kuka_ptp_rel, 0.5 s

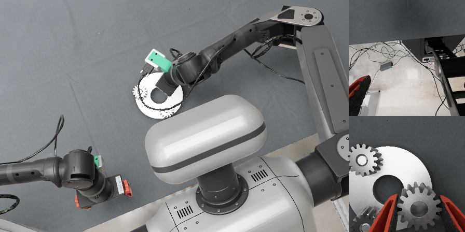R joints 17 157 -59 -43 -86 68, 379 -35 68, 29 18 -94, 52 -85 -1, 42. L joints -28 129 -19 -1 87 -102, 129 229 166, -29 -4 -96, -11 -99 7, 97. Camera 67 83 1316, 16 -7 -98, -40 -92 0

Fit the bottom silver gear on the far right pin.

R: PTP_REL {A1 -0.13, A2 -0.42, A3 -0.32, A4 -0.15, A5 0.31, A6 0.28}
R: GRIP(27.7)
